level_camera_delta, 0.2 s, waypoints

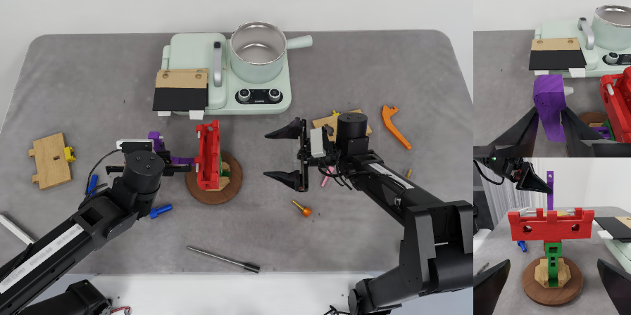R 79 710 333, -99 15 5, 5 1 100, 90. L -172 673 334, 3 50 86, 100 -3 -1, 20. Camera 873, 0 91 42, 100 0 0

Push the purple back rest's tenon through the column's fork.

R500500500500500500501 L500500500500500500495
